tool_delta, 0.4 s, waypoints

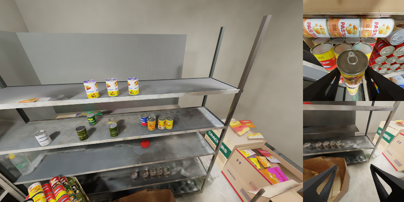R 324 1005 288, 2 37 93, 100 -2 -1, 89. L -572 812 207, -20 97 14, -60 0 -80, 57. Base. Camera 582, 0 46 89, 100 0 0

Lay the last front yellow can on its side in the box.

R500500500500500500499 L495500501500499500459 B500500500
